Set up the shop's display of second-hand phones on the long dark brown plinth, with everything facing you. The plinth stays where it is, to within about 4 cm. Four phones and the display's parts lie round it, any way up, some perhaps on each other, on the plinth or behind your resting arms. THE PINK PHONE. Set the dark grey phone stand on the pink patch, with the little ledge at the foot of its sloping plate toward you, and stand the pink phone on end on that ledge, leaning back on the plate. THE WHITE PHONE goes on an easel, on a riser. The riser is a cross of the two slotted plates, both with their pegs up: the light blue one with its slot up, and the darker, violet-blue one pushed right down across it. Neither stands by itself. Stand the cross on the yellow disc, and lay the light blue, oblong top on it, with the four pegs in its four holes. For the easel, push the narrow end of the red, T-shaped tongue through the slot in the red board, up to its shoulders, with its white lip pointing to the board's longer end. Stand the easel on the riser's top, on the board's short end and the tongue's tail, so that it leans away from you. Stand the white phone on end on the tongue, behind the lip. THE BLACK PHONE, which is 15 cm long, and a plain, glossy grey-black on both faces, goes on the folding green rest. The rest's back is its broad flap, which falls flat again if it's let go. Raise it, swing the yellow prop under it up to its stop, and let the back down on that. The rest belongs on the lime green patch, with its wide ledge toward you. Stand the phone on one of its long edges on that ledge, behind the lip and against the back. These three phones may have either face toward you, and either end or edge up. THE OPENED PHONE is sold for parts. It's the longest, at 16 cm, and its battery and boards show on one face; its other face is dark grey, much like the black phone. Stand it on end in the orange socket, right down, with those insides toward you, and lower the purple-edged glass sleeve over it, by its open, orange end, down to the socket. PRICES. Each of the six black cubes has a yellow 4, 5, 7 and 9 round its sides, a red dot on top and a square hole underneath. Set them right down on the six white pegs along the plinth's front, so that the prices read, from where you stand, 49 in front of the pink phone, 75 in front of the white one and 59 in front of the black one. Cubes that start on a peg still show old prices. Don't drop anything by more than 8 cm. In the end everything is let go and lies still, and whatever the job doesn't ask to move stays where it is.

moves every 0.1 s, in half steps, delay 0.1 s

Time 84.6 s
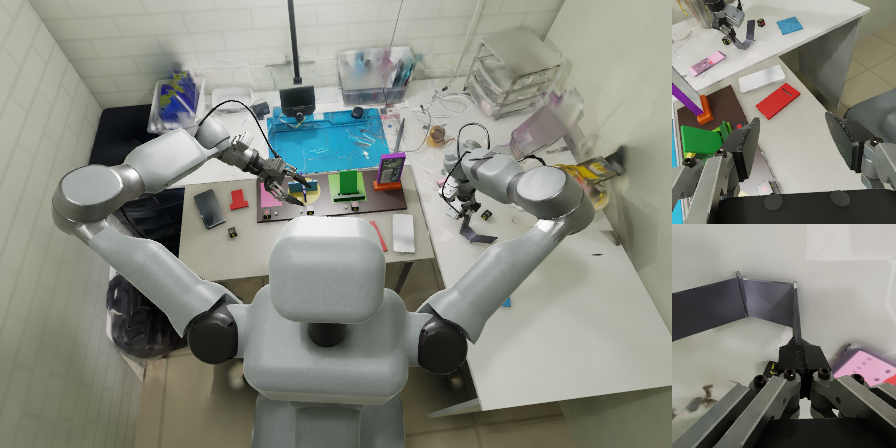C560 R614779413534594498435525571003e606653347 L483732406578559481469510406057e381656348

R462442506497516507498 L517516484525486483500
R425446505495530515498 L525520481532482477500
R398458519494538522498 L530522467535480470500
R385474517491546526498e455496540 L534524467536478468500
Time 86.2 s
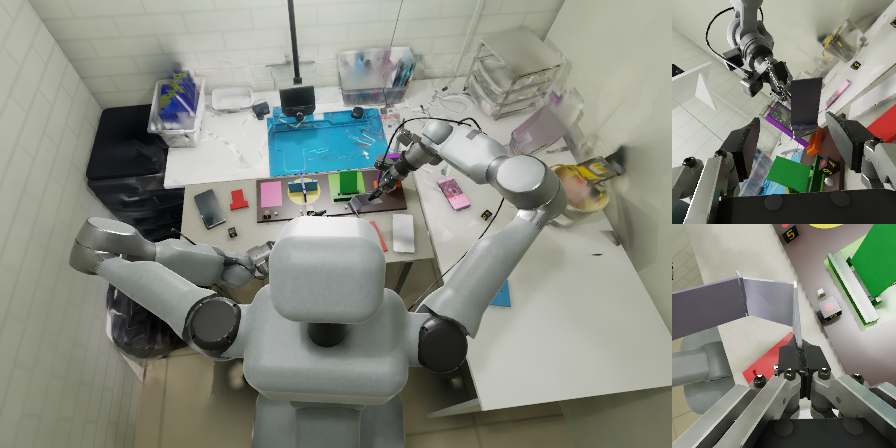C560 R527759419444582484529537588003e599657356 L499747396586488550540576448057e370694346

R462496495496510509498e496496501 Le509488516
R488500492e491490504
hold
R500494502
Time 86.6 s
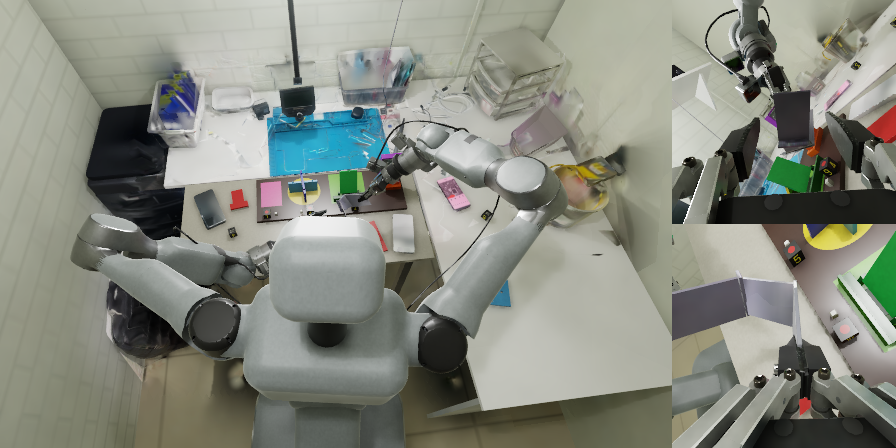C560 R520758418439578486533541585003e600657356 L500747396586488550540576449057e371693347

R498494500
R498496500
hold
hold
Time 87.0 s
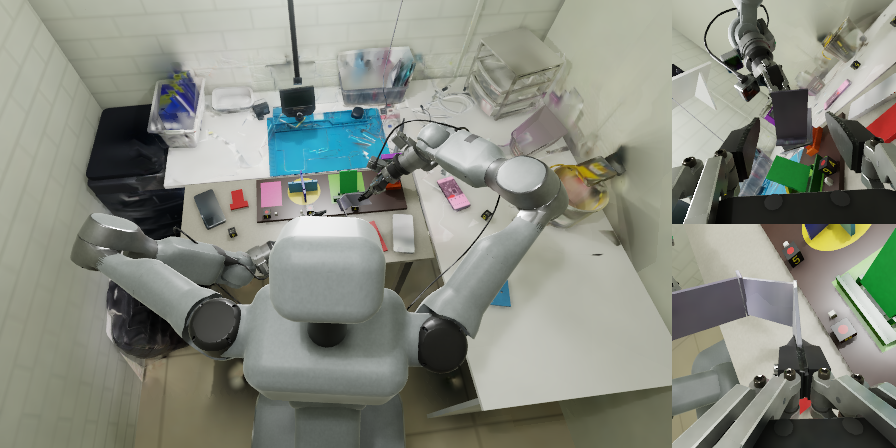C560 R520758418439578486533541585003e600657356 L499747396586488550540576448057e371693348

hold
L517498511
L531498520
L534494518502500502500
L525496511
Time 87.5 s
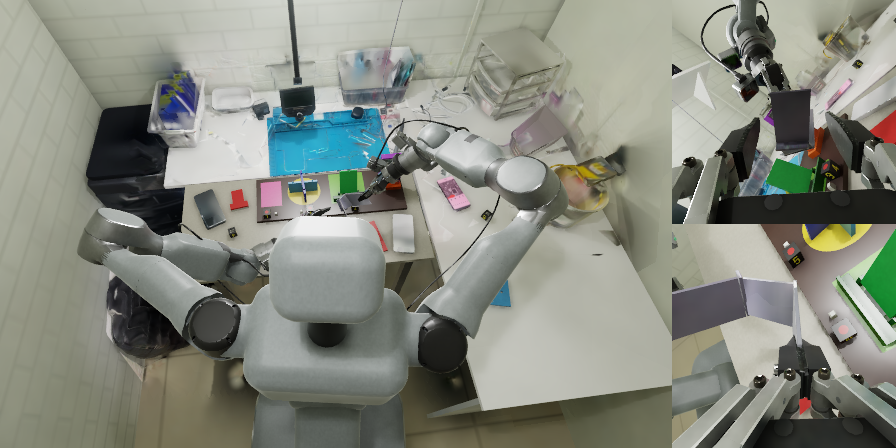C560 R520758418439578486533541585003e600657356 L503747399586489550540576449057e374693351

L522496508
L520498506e520492527
L516500507e519490525
L513500505
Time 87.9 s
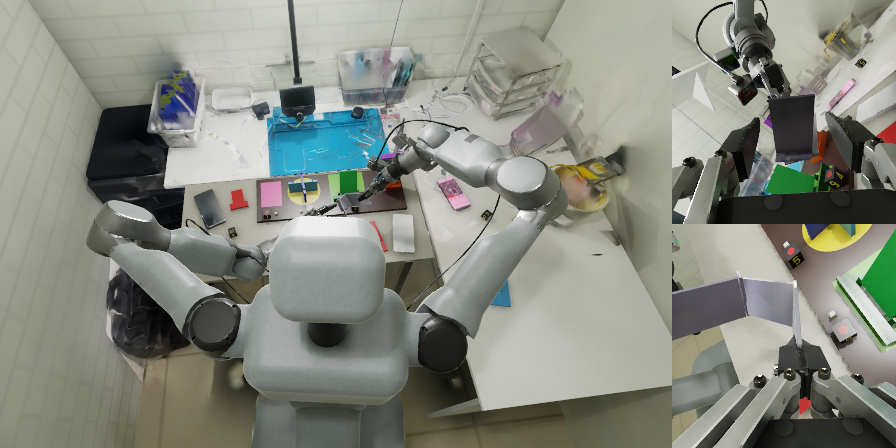C560 R520758418439578486533541585003e600657356 L507746401586489550540576449057e377692356

L512500508
L514496507
L511498506
L506500501
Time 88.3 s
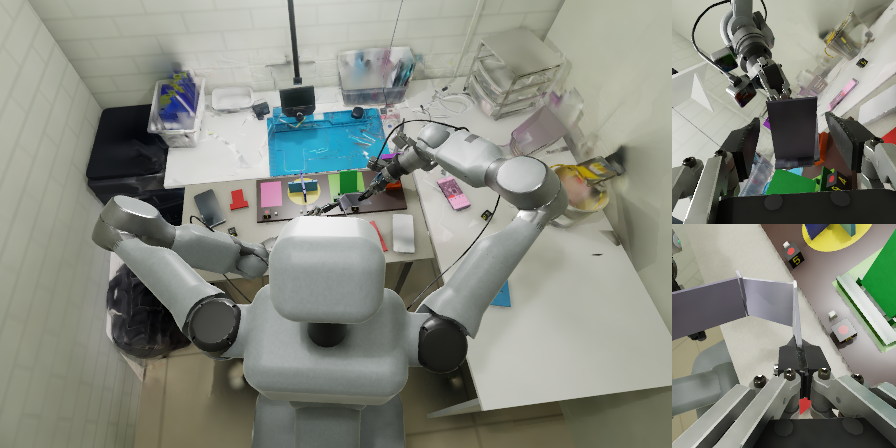C560 R520758418439578486533541585003e600657356 L510746403586489550540576449057e380692358

hold
hold
hold
L502500500500500500460
L502500500500500500460
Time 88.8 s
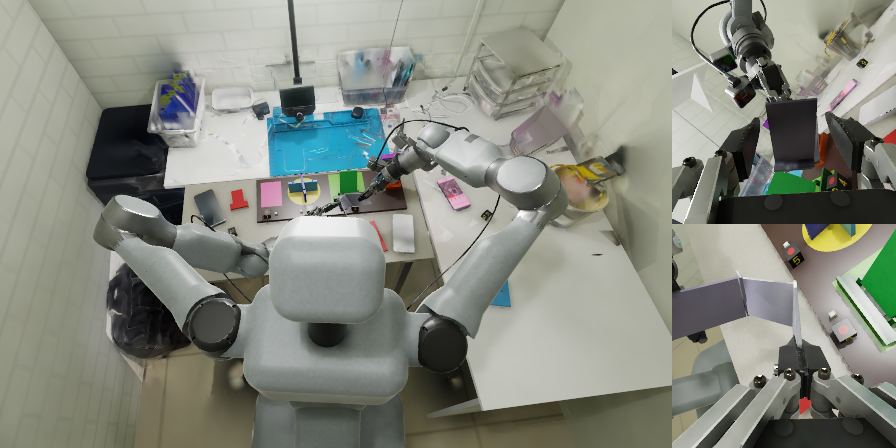C560 R520758418439578486533541585003e600657356 L510746403586489550540576449051e380692359

L500500500500500500460
L500500500500500500460
L500500500500500500460
L500500500500500500460
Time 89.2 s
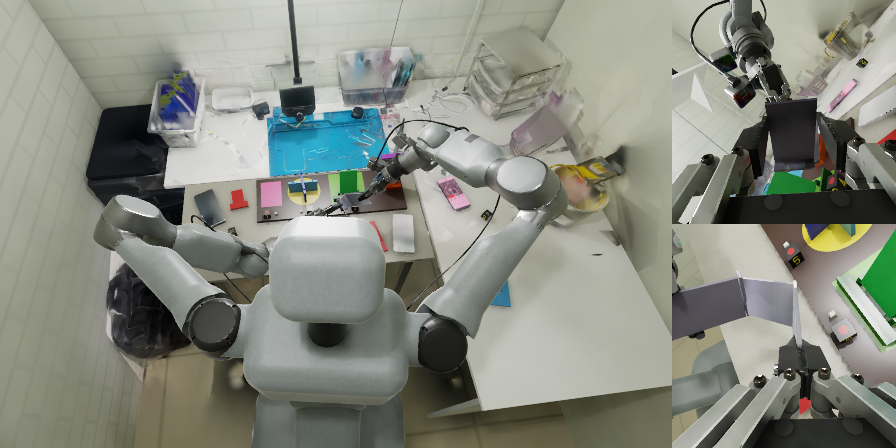C560 R520758418439578486533541585003e600657356 L510746403586489550540577449041e380692359

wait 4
R500500500500500500514
R500500500500500500514
R500500500500500500511
hold
hold
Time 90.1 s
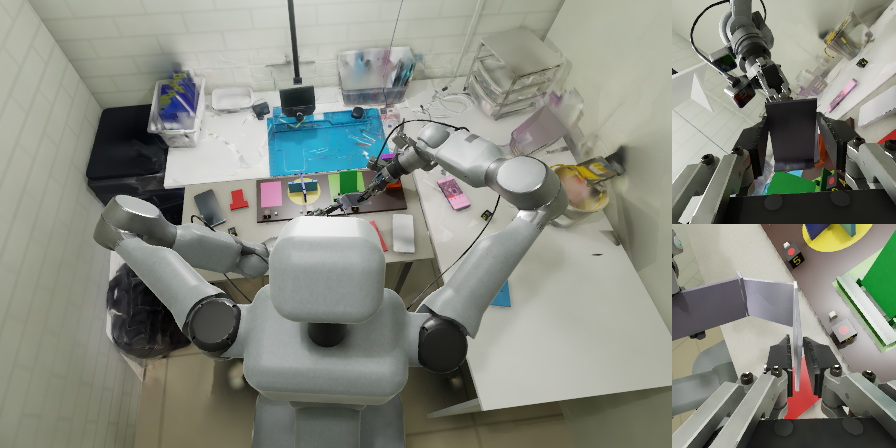C560 R520758418439578486533541585015e600657356 L510746403586489550540577449041e380692359

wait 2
R513486503
R524470507
R540456514
R546450515e498468480
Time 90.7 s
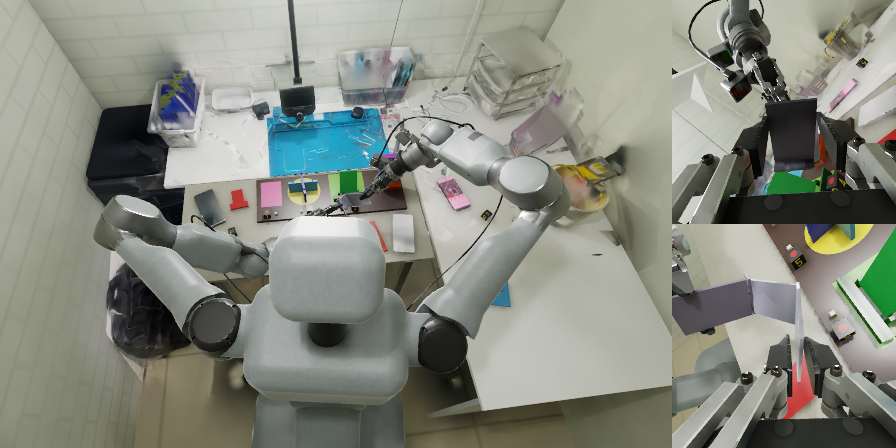C560 R523753418438577485532542585015e600655355 L510746403586489550540577449041e380692359

R544452516e492466483 L487488509491492498490
R540458514 L473476518485486495490
R524478507 L454456524477474488490
R509496506 L439448533471464486490
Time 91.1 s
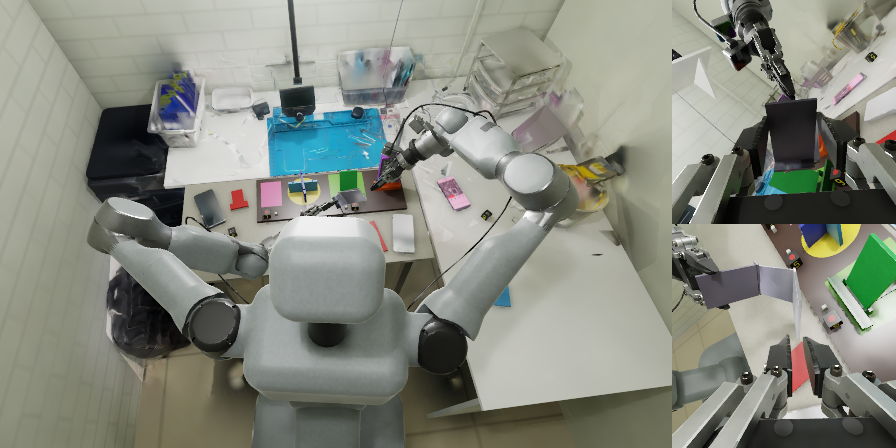C560 R530744421438578486532541585015e600651352 L506743407581492559546571447041e377691355

R504504501 L435448534468462484490
R504504499e488486500 L434454536466462482490
R504504499e486484501 L434466536466462482490
R504502499 L434472536466462482490
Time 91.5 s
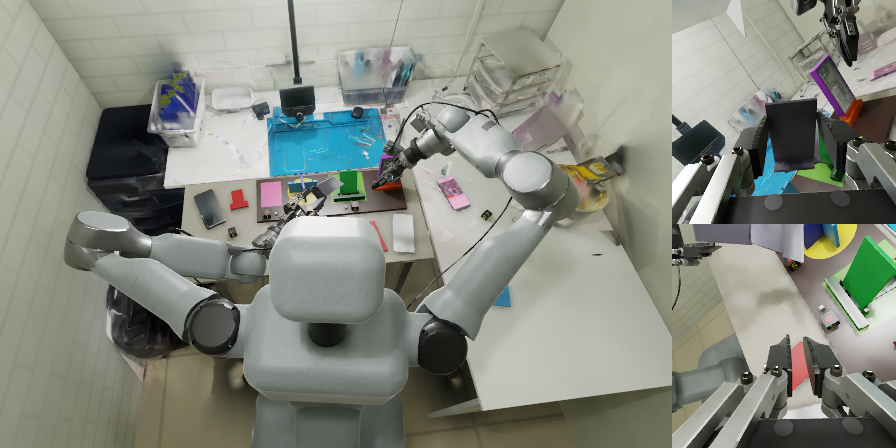C560 R531744421438578486533541585015e599649352 L490737416559503581569551448041e370687345

L434478538468460484490
L435480540468460484490
L437490539468462484490
L433492542470460484490
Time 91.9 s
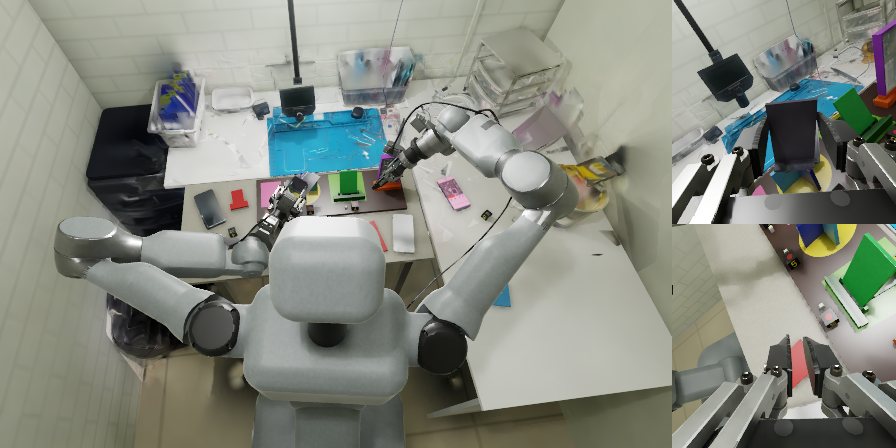C560 R531744421439578486533541585015e598649352 L474737425533523592588529462041e368685341

Re488486500 L433502544468460484490
Re488486500 L434506546469460486490
L429514551471460486490
L429524553471460486490
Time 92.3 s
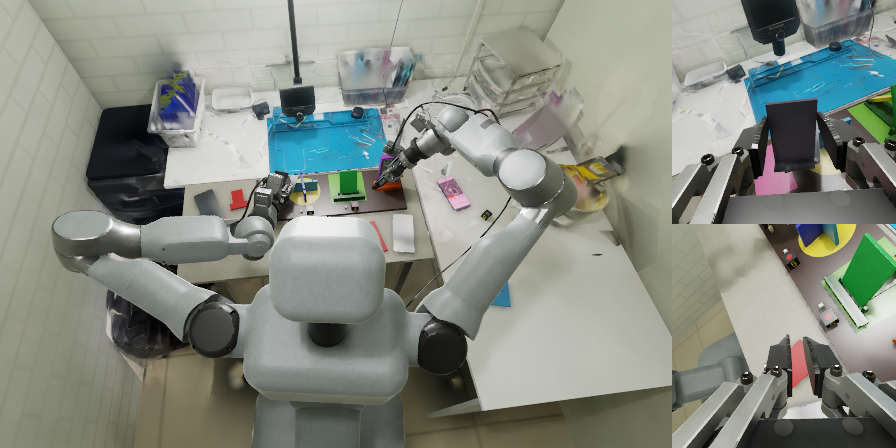C560 R531744421439578486533541585015e597648352 L459742432508545589598511485041e369682343

L427540552471458488490
L431548551471460488490
L454552536482474491490
L474546524493488497490
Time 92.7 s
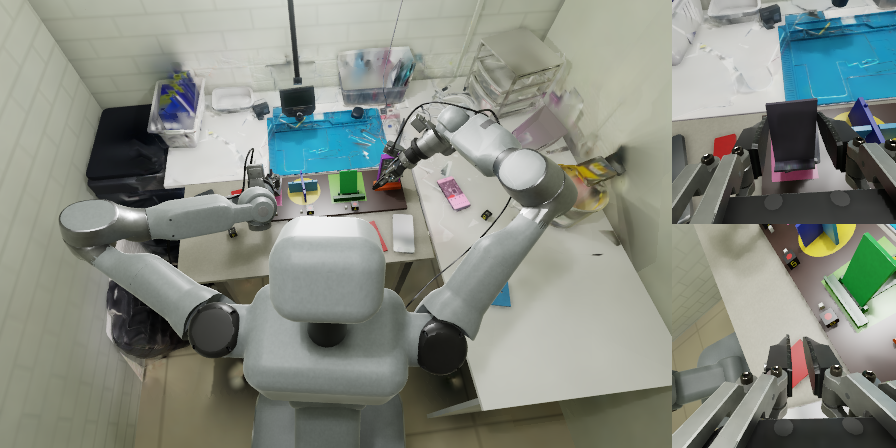C560 R531744421439578486533541585015e597647352 L446752441491564576599501511041e372680348

L491532506
L496512503
hold
hold
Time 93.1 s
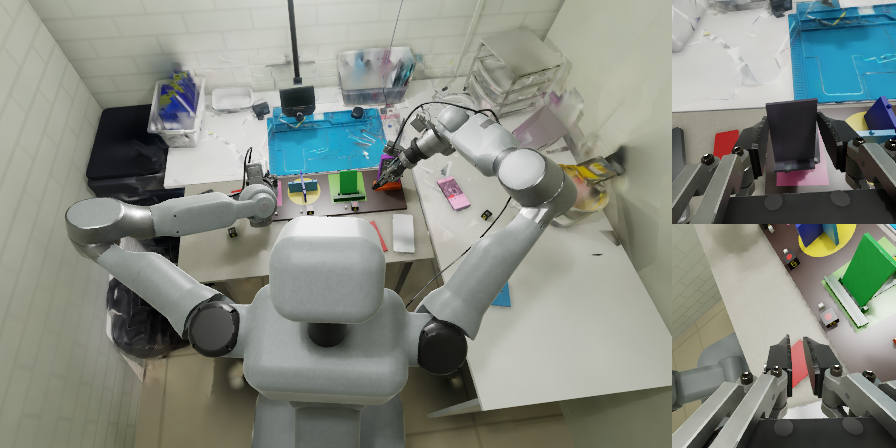C560 R531744421439578486533541585015e596647352 L444757443488566574599501515041e373682350

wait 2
L500506500
L500514500
L500518500500502502490
L500512500
L500510500
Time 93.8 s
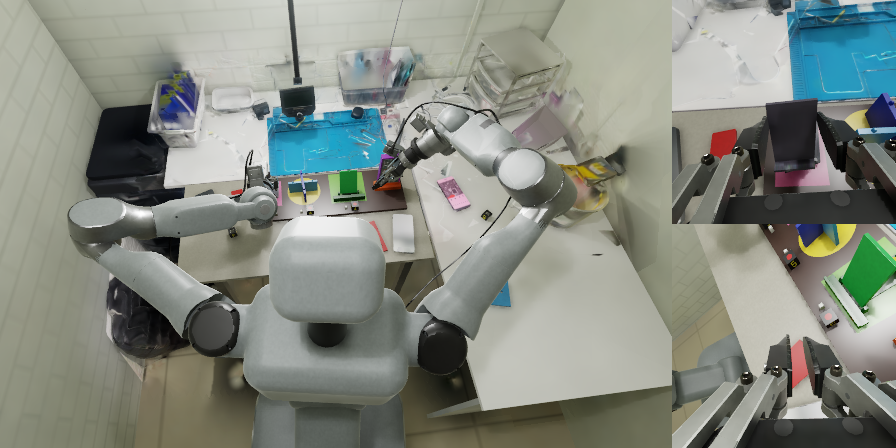C560 R531744421439578486533541585015e596647352 L444759443489566574599501514041e374683350

L500512500
L500516500
L500510500
L500504500
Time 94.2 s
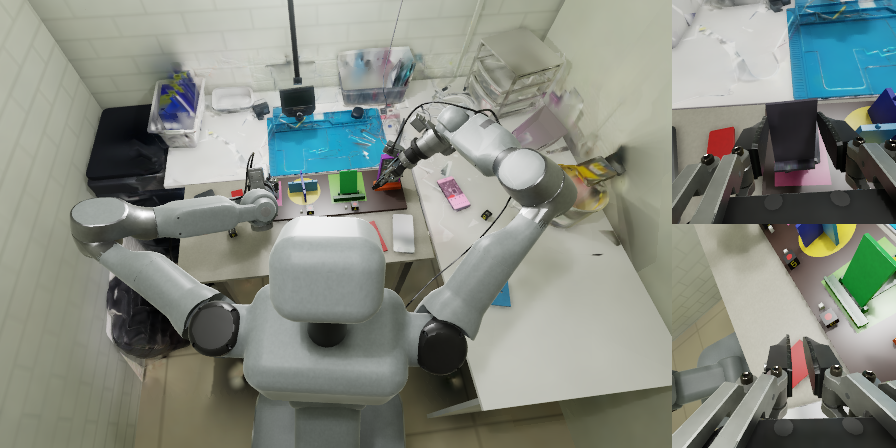C560 R531744421439578486533541585015e596647352 L444761443489566575599501514041e374683351

L500504498
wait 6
L500502498498500500519
L500502498498500500519
L500502498500500500517
L501494504502500500506
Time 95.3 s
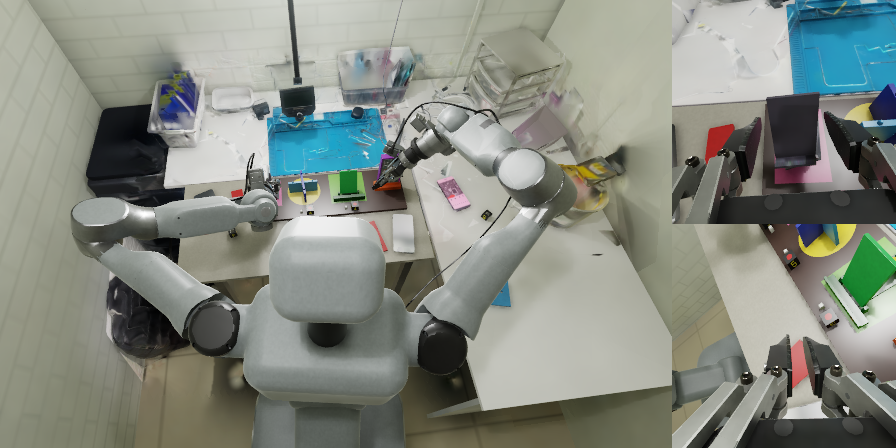C560 R531744421439578486533541585015e596647352 L444762442489566574599501514056e374683351

L500496502
L500496502
L500496502
L500496502
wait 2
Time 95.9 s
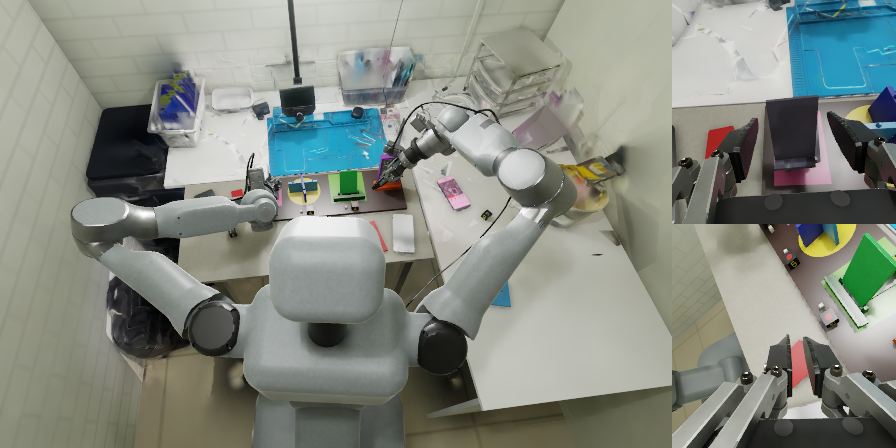C560 R531744421439578486533541585015e596647352 L444762443489566574599501514060e374683351

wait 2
L501486484
L502472469
L507462454500508500500
L509460445500514500500
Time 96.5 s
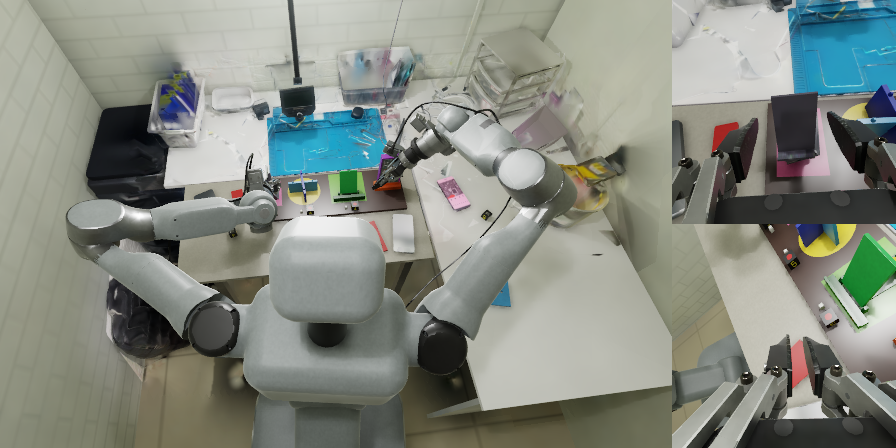C560 R531744421439578486533541585015e596647352 L444758439489566574599502513060e372683347

L504486458498534500500
L499512476498552500500
L478528480496552501500
L478530482496552501500
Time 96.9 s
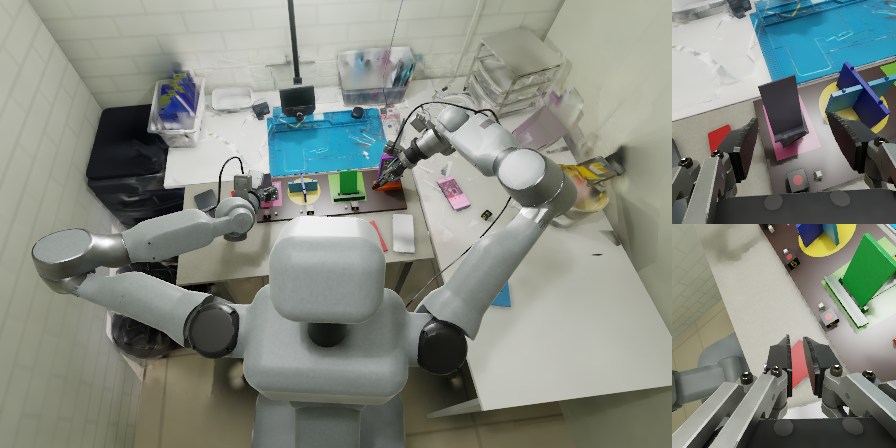C560 R531744421439578486533541585015e596647352 L446756432512567574598502483060e363685329

L475528489496550501500
L473530489496550501500
L472528491498550500500
L470530492496550503500
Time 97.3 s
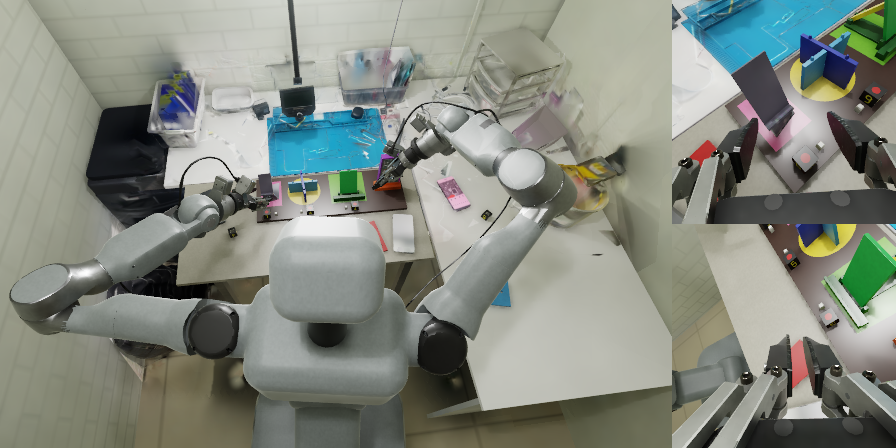C560 R531744421439578486533541585015e596647352 L445762427541568561582502443060e358689312

L472528493496550503500
L475526497498550502500
L476528495498552502500
L474532493496552503500
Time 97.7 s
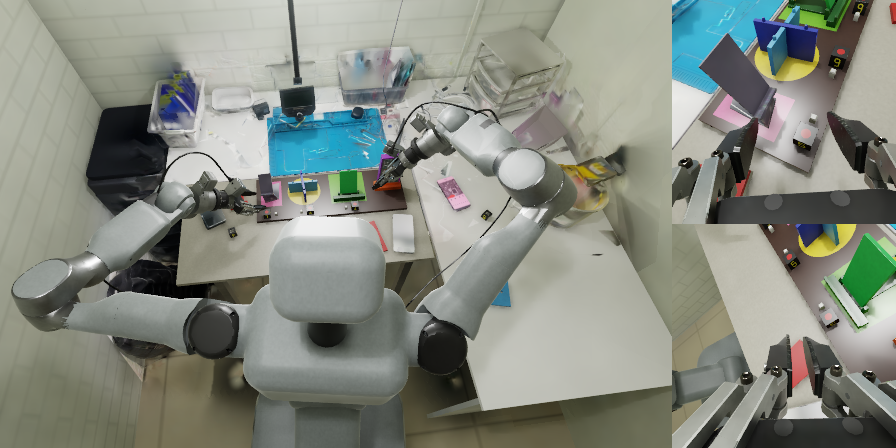C560 R531744421439578486533541585015e596647352 L442766424561569539553501415060e359688316

L474534493496550503500
L474532495497548505500
L479528496499536504500
L482522502498524502500
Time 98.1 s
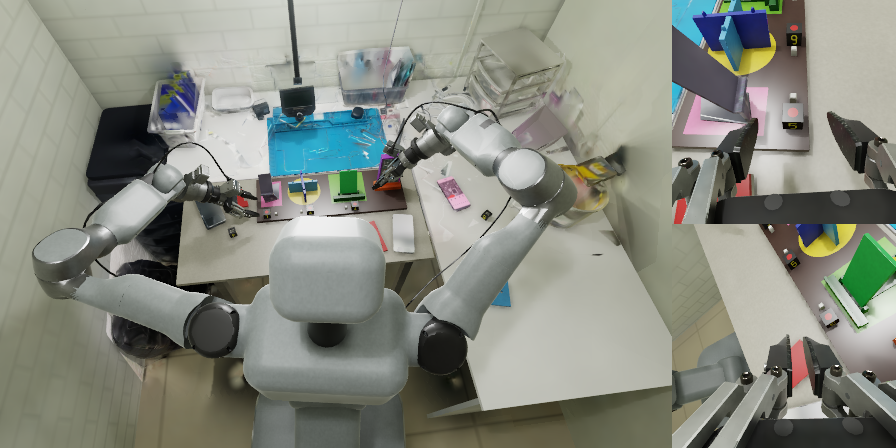C560 R531744421439578486533541585015e596647352 L439771421570570513518500402060e363685330

L489516498498512502500e514490530
L495508503e507490513
hold
hold
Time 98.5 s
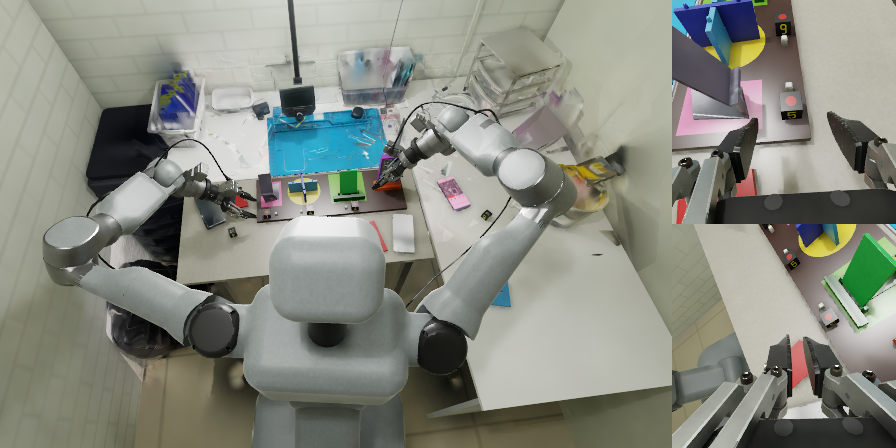C560 R531744421439578486533541585015e596647352 L437773421570571507510500401060e365683336

hold
L515514501500500498482
L525524501500500498482
L524530495500500500488
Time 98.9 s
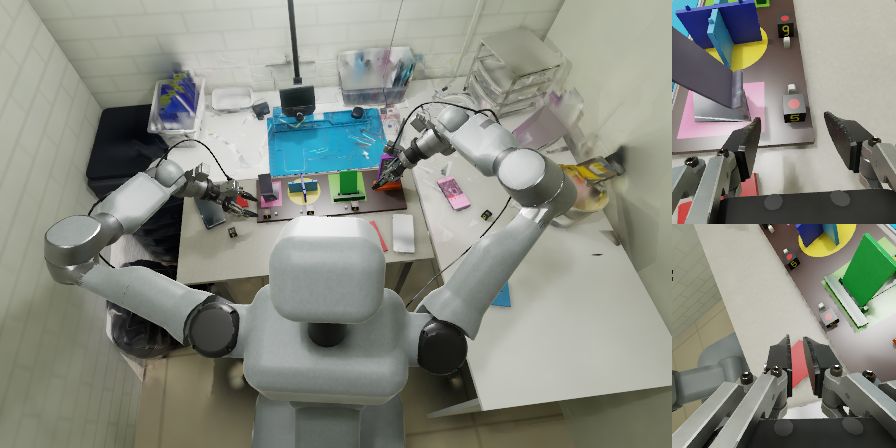C560 R531744421439578486533541585015e596647352 L439774422570571508510500401050e366684337

L521524494
L519520494
L515516495
L513514495
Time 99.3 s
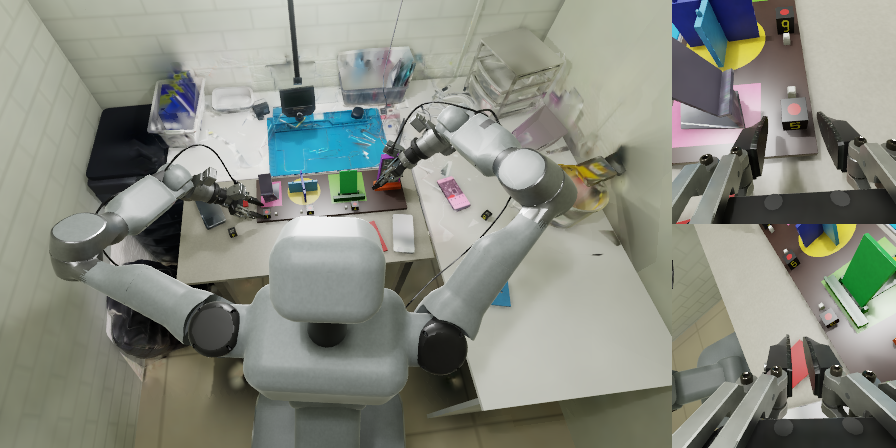C560 R531744421439578486533541585015e596647352 L443779422570571508511501401043e367684339

L514514497
L514514497
L512512498
L507510496
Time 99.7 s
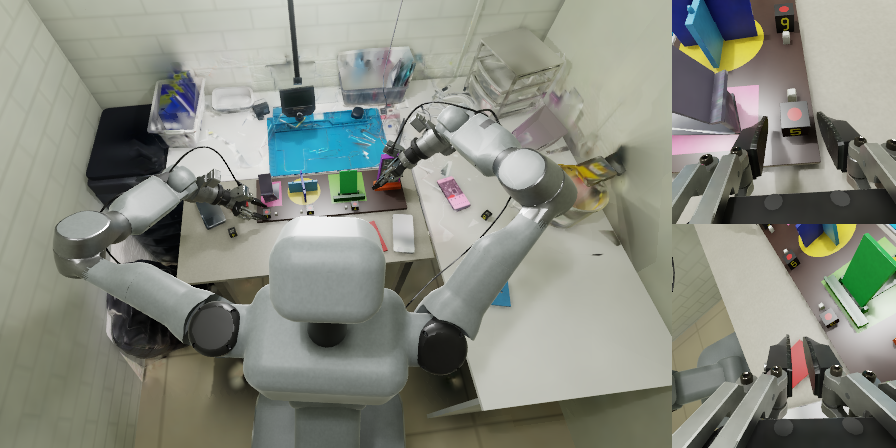C560 R531744421439578486533541585015e596647352 L445781422570571508511501401043e367685340

L505506497
L504504497
L504502497
L502502498
L502502498
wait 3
L502500498500500500460
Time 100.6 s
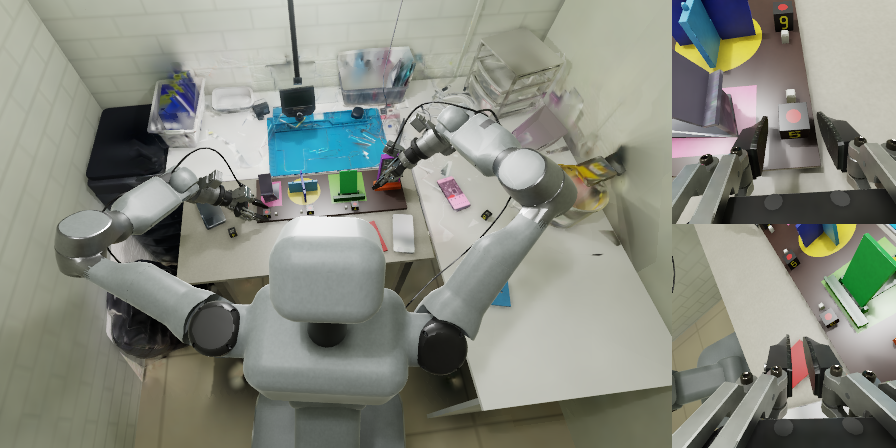C560 R531744421439578486533541585015e596647352 L446782422570571508511500401043e368685341

L500500498500500500460
L498500500500500500470
L498500500500500500477
L498500500500500500477
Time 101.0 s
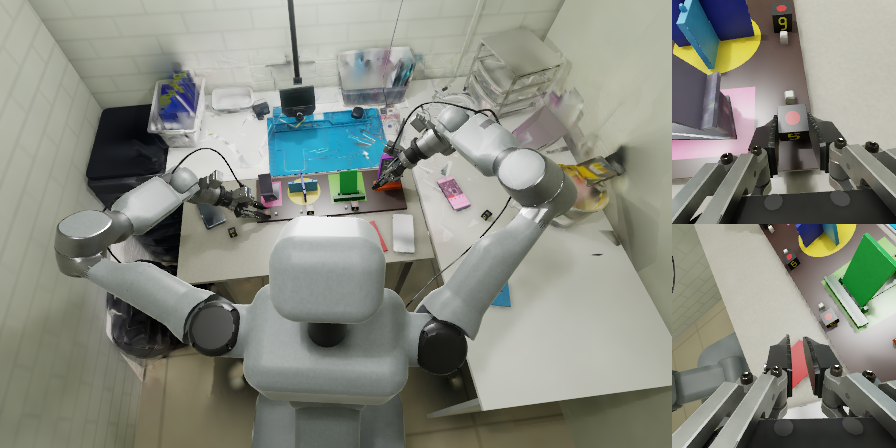C560 R531744421439578486533541585015e596647352 L446782421570571508510500401024e368685341

L498500500500500500477
L498484500
L500466500
L511450502
L523444503
L573462506
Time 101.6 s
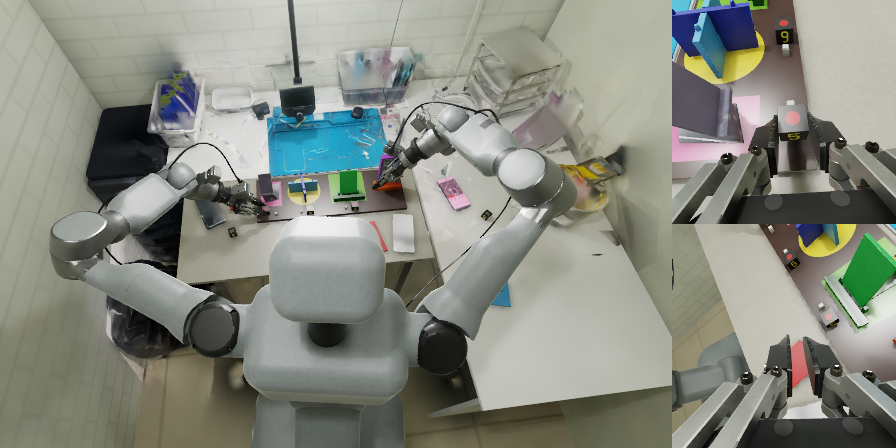C560 R531744421439578486533541585015e596647352 L447775422570571508511500401024e367683340

L610484510
L627498505
L619502504
L575520499
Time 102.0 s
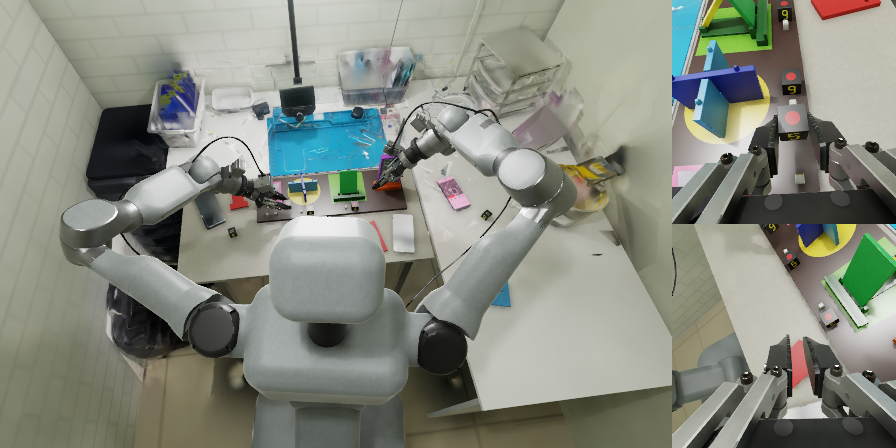C560 R531744421439578486533541585015e596647352 L467772424570571508511501401024e371682347

L536536497
L510528498
L504510499
hold
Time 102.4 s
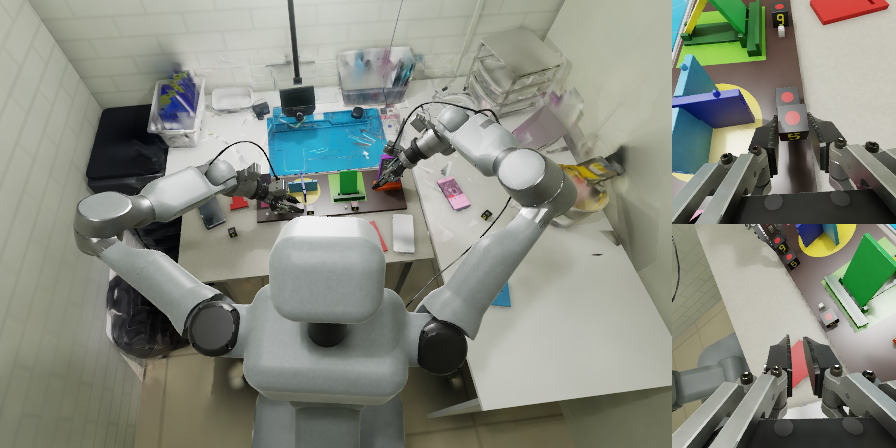C560 R531744421439578486533541585015e596647352 L474777424570571507510500401024e375683352

hold
L503508504
L503514504
L500512502
L500510500
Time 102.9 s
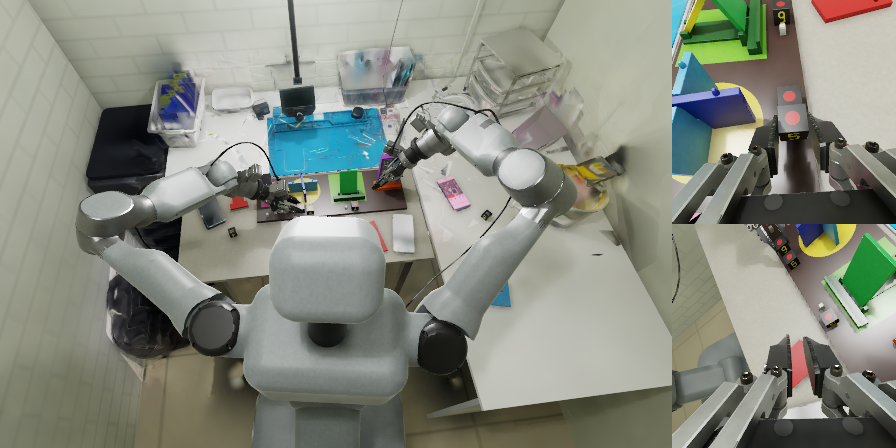C560 R531744421439578486533541585015e596647352 L475778424571570508510500401024e375683353

L500514500
L500512500
L498512500
L500514500
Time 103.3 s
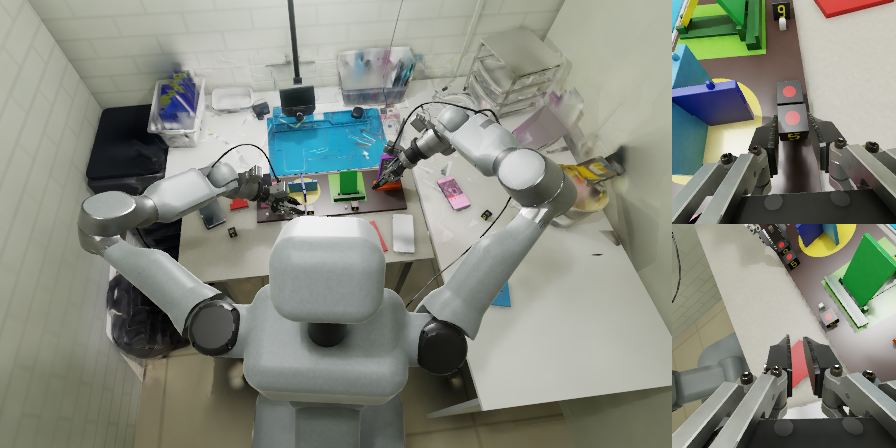C560 R531744421439578486533541585015e596647352 L475780424571570508510500401024e376684353

L500512500
L500506498
hold
hold
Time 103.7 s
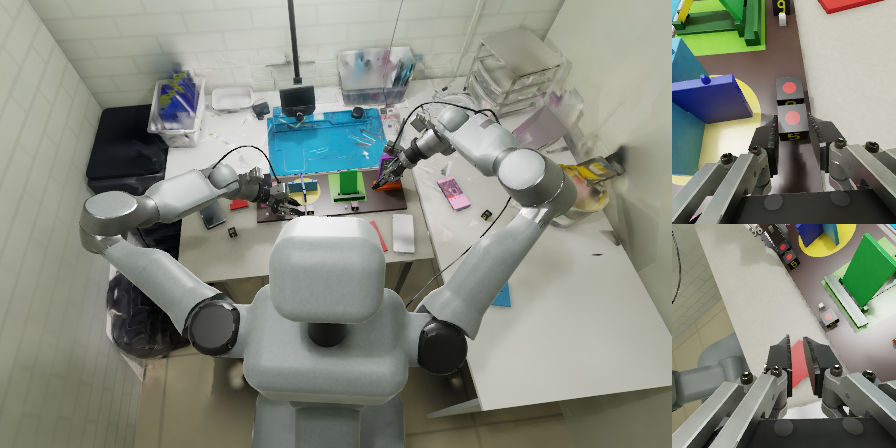C560 R531744421439578486533541585015e596647352 L475782424571570508510500401024e376684354

hold
L500502500500500500537
L500502500500500500537
L500500500500500500531
L500500500500500500513
hold
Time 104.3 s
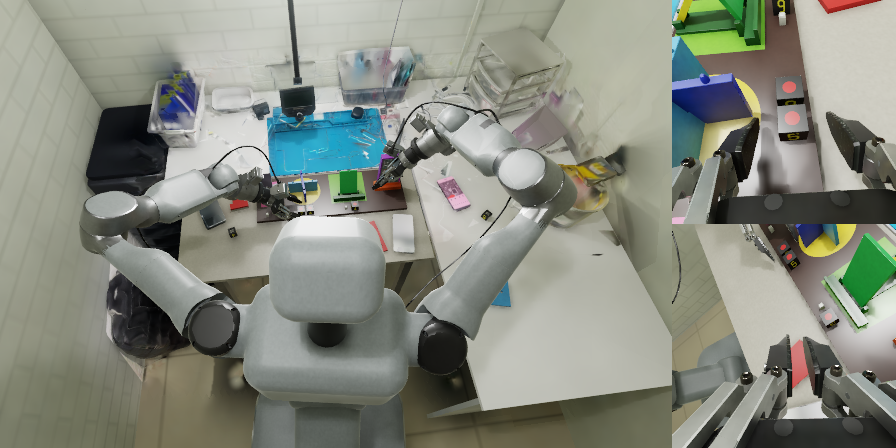C560 R531744421439578486533541585015e596647352 L475782424571570508510500401059e376685354

hold
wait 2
L485486499
L473474497
L461456498500500502500
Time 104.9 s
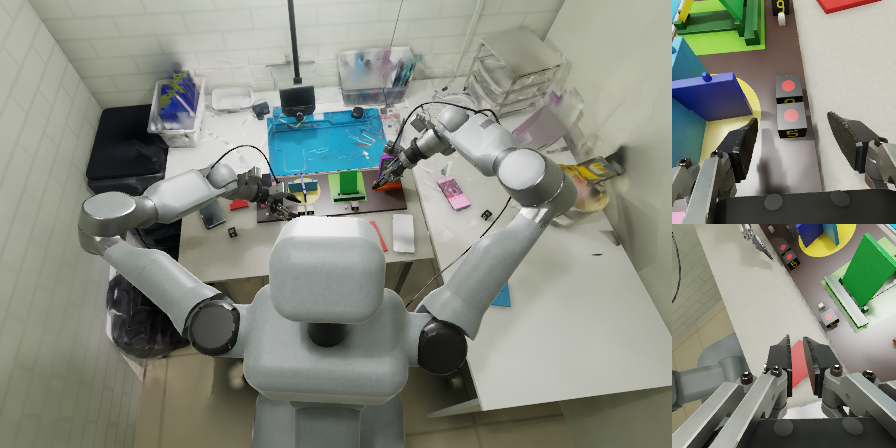C560 R531744421439578486533541585015e596647352 L473780424571570508510500401060e375684353

L458446494499500506500
L496454501499500523500
L537468503497500537500
L553472499498504531500
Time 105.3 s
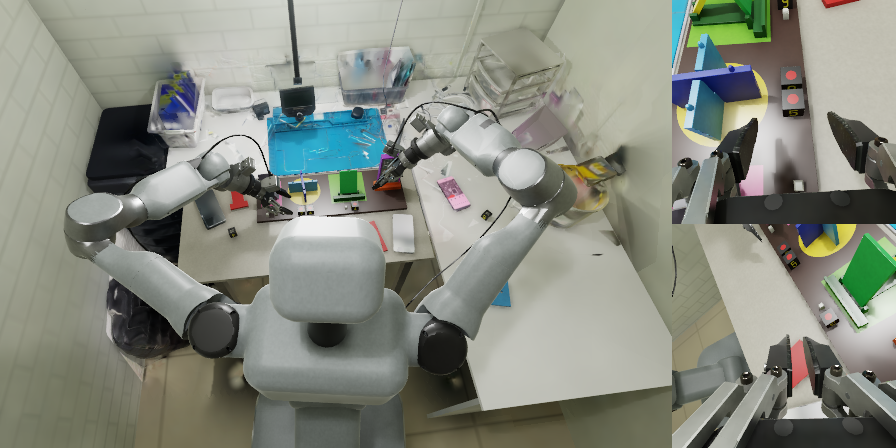C560 R531744421439578486533541585015e596647352 L468773424561579507512499401060e374678350

L539478500499504523500
L516492501498502513500
L510494500
hold
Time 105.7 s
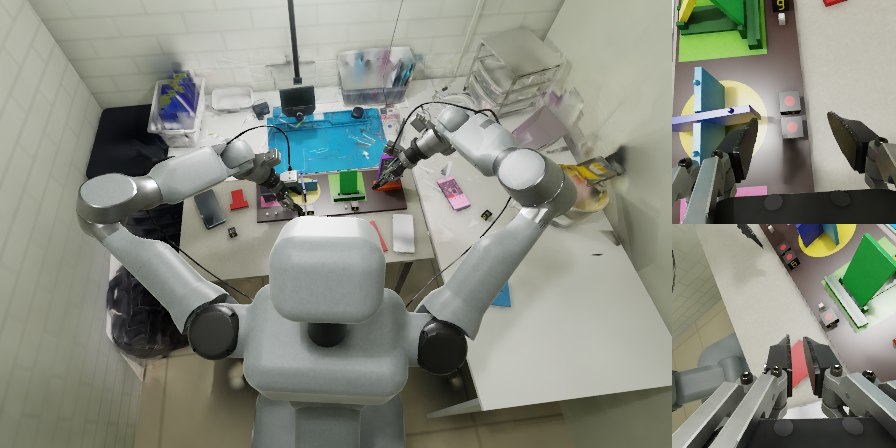C560 R531744421439578486533541585015e596647352 L475770424549587505510500400060e381672357

hold
L510516500500500500475
L518530500500500500475
L520532500498500498482
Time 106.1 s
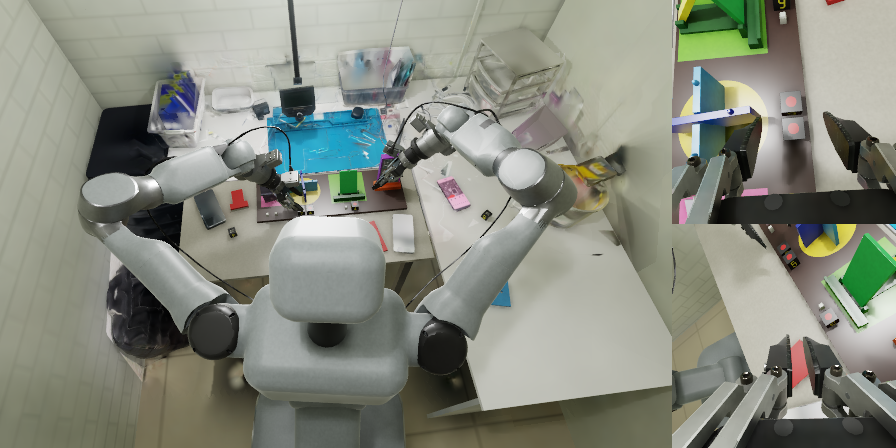C560 R531744421439578486533541585015e596647352 L476772425549587505510501400046e382672357

L515524501
L511520504
L511516502
L511512502
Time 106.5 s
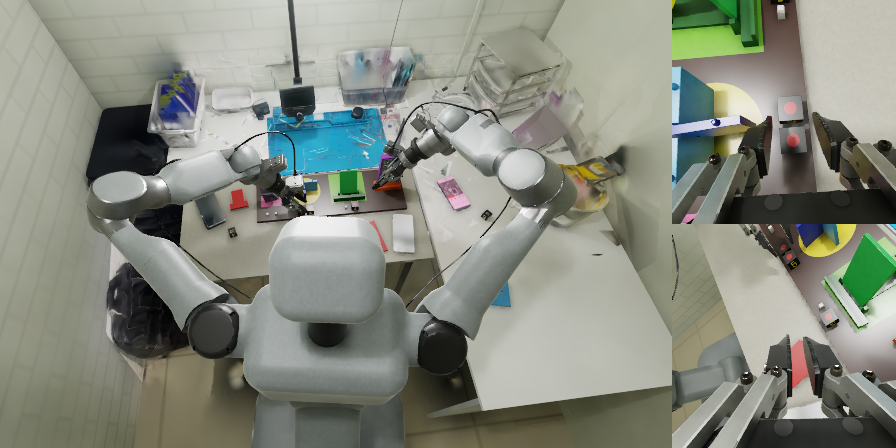C560 R531744421439578486533541585015e596647352 L478777425550587505510500400035e384674360

L511512502
L509512502
L509512502
L507508503e510494508
